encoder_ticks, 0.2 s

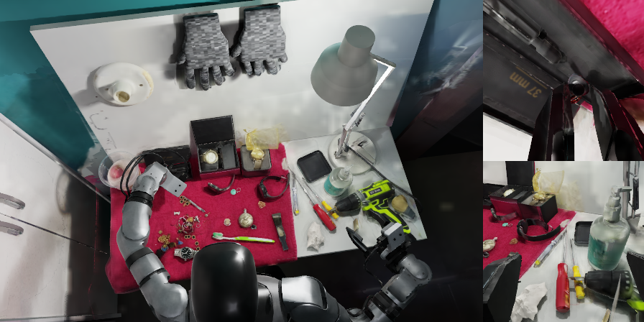R joints 21 -38 -62 2 34 22 85, 164 -347 173, 84 48 -26, 47 -88 -9, 80. L joints -88 47 -99 48 14 -18 -45, 413 213 45, 37 12 -92, -71 67 -19, 16. Camera 3 -24 1089, 38 -3 -93, -11 -99 -2
2292,1620,1339,2067,2437,2302,3014,80,1042,2584,917,2591,2202,1848,1541,16

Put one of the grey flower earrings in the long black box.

2292,1620,1339,2067,2437,2302,3014,80,1067,2556,909,2639,2207,1840,1572,1
